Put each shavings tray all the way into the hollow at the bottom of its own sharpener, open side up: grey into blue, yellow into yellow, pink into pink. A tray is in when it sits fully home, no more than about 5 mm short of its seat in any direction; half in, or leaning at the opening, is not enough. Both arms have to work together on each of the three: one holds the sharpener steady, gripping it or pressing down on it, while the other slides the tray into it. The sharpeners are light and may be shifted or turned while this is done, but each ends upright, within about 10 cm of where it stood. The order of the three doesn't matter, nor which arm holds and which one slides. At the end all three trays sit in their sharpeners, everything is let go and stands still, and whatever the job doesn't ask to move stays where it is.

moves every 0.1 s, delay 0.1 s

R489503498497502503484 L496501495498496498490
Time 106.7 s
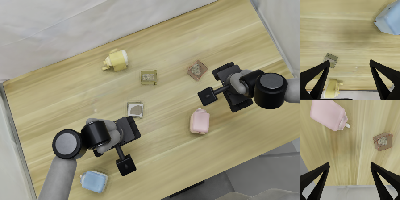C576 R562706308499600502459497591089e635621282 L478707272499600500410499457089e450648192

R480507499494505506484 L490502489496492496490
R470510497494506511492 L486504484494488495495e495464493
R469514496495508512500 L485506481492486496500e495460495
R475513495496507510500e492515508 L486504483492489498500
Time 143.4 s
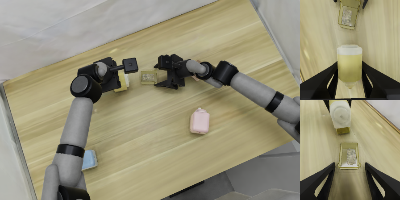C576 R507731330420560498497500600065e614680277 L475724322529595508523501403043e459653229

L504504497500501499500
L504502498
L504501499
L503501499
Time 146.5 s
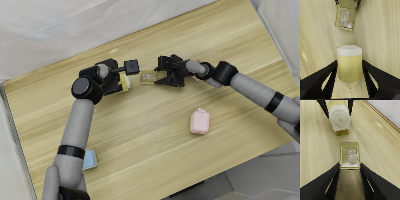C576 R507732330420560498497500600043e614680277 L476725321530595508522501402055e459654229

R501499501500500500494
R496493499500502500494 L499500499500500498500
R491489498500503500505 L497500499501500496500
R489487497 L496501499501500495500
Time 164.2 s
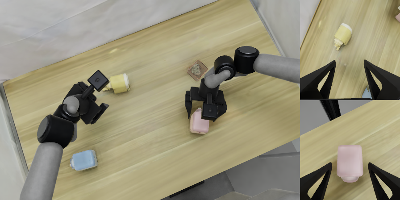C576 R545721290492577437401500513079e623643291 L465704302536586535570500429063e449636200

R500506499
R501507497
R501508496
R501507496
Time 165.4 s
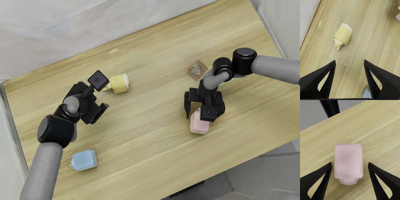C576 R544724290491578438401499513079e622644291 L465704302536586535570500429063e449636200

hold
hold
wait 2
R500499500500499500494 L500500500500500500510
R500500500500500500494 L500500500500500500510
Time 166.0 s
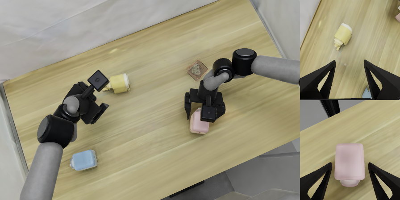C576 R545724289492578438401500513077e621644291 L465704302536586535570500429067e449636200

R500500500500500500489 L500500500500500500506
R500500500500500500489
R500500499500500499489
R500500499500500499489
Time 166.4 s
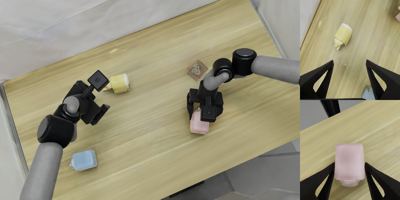C576 R545724289492578438401500512062e621644291 L465704302536586535570500429072e449636200

R500500500500500500489
R500500500500500500489
R500500499500500500489
R500500499499500500494
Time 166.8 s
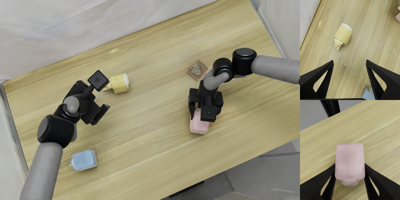C576 R545724289492578438401500512053e621644291 L465704302536586535570500429072e449636200

R500500499499500500494
R502493500500503499494 L511503504
R503485500500507500505 L523506508501500499500
R505483503500511500500 L533508514503501498500
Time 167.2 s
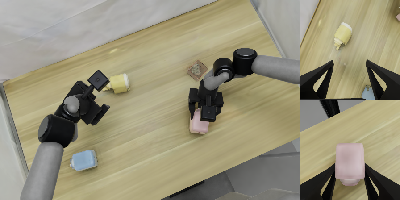C576 R544722289490578438401499515053e622642291 L466704302535587535571500430072e449637201

R508489505500513499500 L537511513502501498500
R508493503499512499500 L532510513502500499500
R507494501499512500500 L533510513502500498500
R506495502500513500500 L533510513502500499500
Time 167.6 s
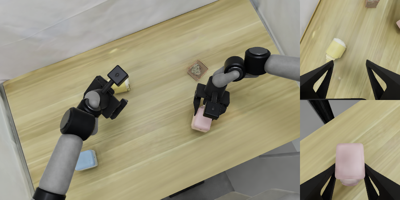C576 R546718291480578440405499531053e628636288 L480707308538584538571500430072e450645206

R507496502500512499500 L533511512502501499500
R507497503500512499500 L534510512502501498500
R506498503500512500500 L533510513502500499500
R507498502499512500500 L532511512502500499500
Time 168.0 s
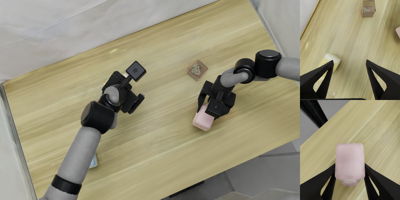C576 R548717292470578445411499546053e632632285 L493710313540583540570500429072e453653212

R507499502499512500500 L532512513502500498500
R507499502499513499500 L529513513
R506500501499512499500 L530513512501499499500
R506500502500512500500 L532512513502500499500
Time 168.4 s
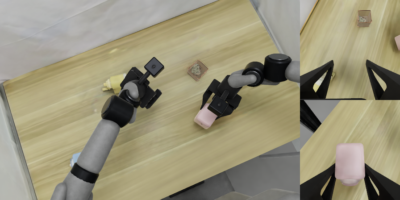C576 R550717293462578450421499561053e635628282 L506713318542581541570500429072e458661218

R506499503500513500500 L531513513502500499500
R507500501499512499500 L531512511
R507500501499512499500 L531512512501499499500
R507500502499512500500 L532512513502499499500
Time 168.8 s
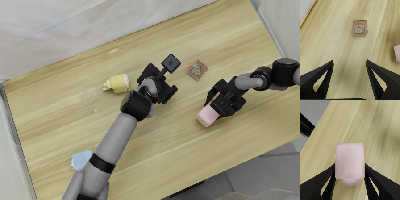C576 R552717295454578458432499573053e638625280 L518716323544579543570500428072e465668225

R507500502499512500500 L531512512502500498500
R507502502500512500500 L530512510
R505503500499510500500 L525511511501499500500
R505503500499509499500 L524509509502500499500
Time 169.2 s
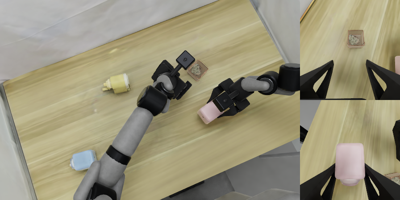C576 R554717297447578466444498583053e640622277 L530720327545577545570500429072e472673230

R504503499499507499500 L519508507
R503502498499505500500 L512508505
R503504498499504500500 L510508504
R503505498498504500500 L508509503
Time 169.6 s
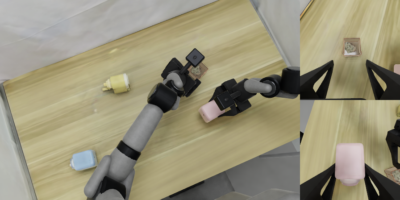C576 R555717298445578471451498587053e641622276 L537722330547576545570500429072e477676233

R502505497498504500500 L507510502
R503505498499503499500 L506508502501499500500
R504505498 L504507502
R503504499499502500500 L504508501
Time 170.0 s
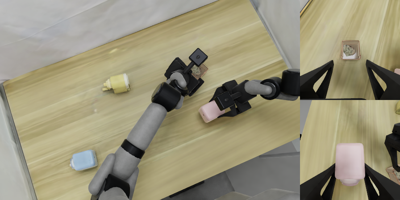C576 R556719297444578472454499589053e641622276 L539723331547576546570500429072e479677234

R502504499499503500500 L503508502
R503505499499503499500 L504507502
R503504498 L503506501
R502503498 L502505500
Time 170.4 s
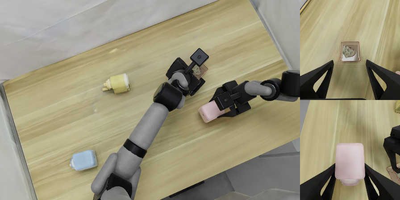C576 R556719297443578474456499590053e641622276 L540725331547576546571500429072e480678235

R502502498 L501504500
R502502498 L500504500
R502502498 L500503500
R502502498 L500503500
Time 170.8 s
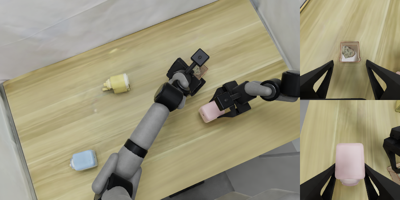C576 R556720297443578474457499590053e641622276 L541725331546576546571500429072e480678235

R502502498 L500503500
L500502500
L500502500
L501502499
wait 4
L501507501
L502512502
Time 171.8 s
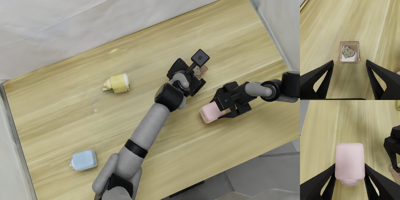C576 R556720297443578473457500590053e641622276 L541726332546576546571500429072e481678235

L502514501
L502507501
L502505502
L502505502
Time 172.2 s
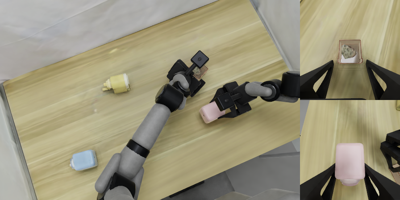C576 R556720297443578473457500590053e641622276 L541730332546576547571501429072e482679235

L502506500
L502506500
L502506500
L502506500
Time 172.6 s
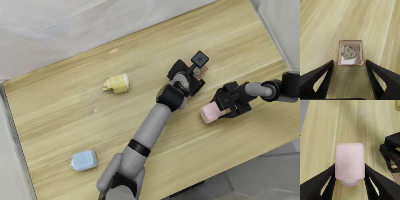C576 R556720297443578473457500590053e641622276 L542732333546576547571501430072e483680235

L502505500
L502503500
hold
hold
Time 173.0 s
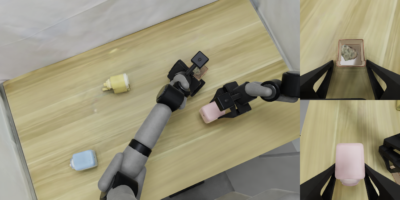C576 R556720297443578473457500590053e641622276 L542734333545576547571501430072e484680236

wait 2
L501501499500500499494
L501501499500500499494
L500500499500500500489
L499499500500500500489
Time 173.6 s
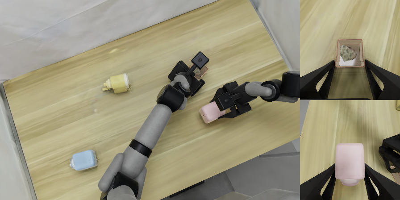C576 R556720297443578473457500590053e641622276 L542734333546575547571500430065e484681235

L499499500500500500489
L499499500500500500489
L499499500500500500489
L499499500500500500489
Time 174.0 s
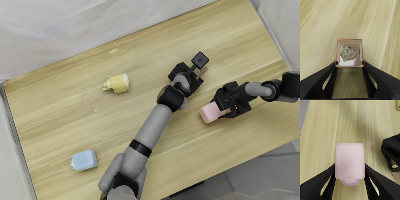C576 R556720297443578473457500590053e641622276 L542734333546575547571500430052e484681235

L499499501500500500494
L499499501500500500494
L496491492500500500494
L493484483500501500505
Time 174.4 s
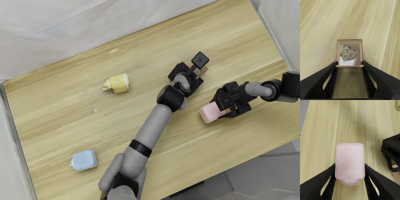C576 R556720297443578473457500590053e641622276 L543733333546575547571501430052e483680234

L488487474
L483498467
L483503464498500501500
L485504463
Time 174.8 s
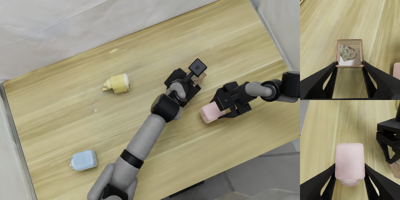C576 R556720297443578473457500590053e641622276 L538728324547575547570502428052e477680227

L486501464499501500500
L486501465
L486502464499501500500
L488501464500502500500
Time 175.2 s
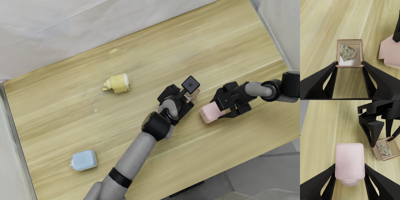C576 R556720297443578473457500590053e641622276 L533729310547576545569501427052e469677216

L488501465
L490503465499501500500
L494503468499502499500
L496503474
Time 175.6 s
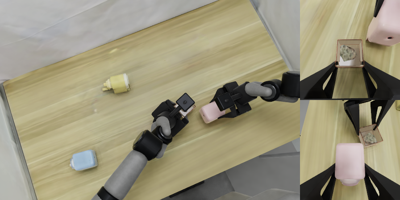C576 R556720297443578473457500590053e641622276 L529729297548575544566501425052e463672205

L497502479500501500500e489481491
L499500484e490481496
L500502493
L500503503501500501500
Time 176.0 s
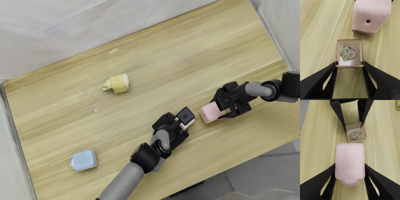C576 R556720297443578473457500590053e641622276 L529731288550575542565500424052e460667201

L505503503
L505504503
L504503503e499497509
L504504502e499495509
